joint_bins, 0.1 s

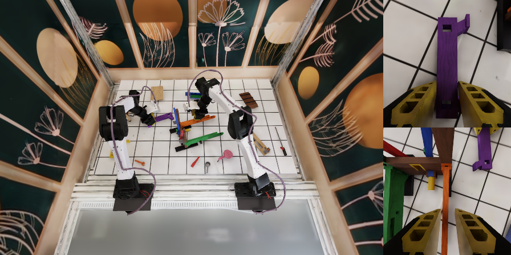R joints 29 141 133 -79 -28 -81, 397 -7 92, -17 44 -88, 94 33 -2, 22. L joints 3 125 87 -46 29 68, 429 247 17, 11 -49 -87, -93 -37 8, 33. Camera -182 3 951, 51 1 -86, -1 -100 -1

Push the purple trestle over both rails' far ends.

128 128 128 128 128 128 60 128 127 129 126 128 128 0
